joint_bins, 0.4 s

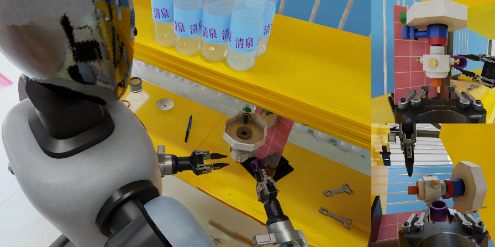R joints -41 50 -21 71 -68 35 55, 471 -51 149, 41 88 26, -7 -25 97, 34. L joints 79 -65 -7 -99 -13 -22 6, 427 51 103, 84 -54 2, -54 -84 -1, 33. Camera -61 -361 924, 42 56 -71, 80 -60 0

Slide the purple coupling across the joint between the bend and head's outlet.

141 126 111 121 137 124 133 58 128 128 128 128 128 128 128 83
